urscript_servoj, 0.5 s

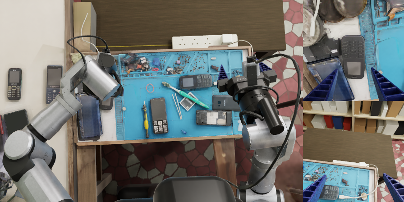R joints -11 -8 -7 -138 -14 88 -93, 438 -227 201, 80 11 -59, 15 -99 2, 103. L joints -54 46 -49 -88 63 89 51, 383 193 49, 0 -1 -100, -13 -99 0, 61. Camera 225 52 1417, 9 -1 -100, -4 -100 0
servoj([-0.1921, -0.1351, -0.1225, -2.4131, -0.2432, 1.5312, -1.6319]) # right
rq_move(0) # right
servoj([-0.9416, 0.8107, -0.8477, -1.5398, 1.1079, 1.5608, 0.8825]) # left
rq_move(104) # left

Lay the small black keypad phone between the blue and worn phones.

servoj([-0.9310, 0.7900, -0.8634, -1.5022, 1.0871, 1.5306, 0.8946]) # left
rq_move(102) # left
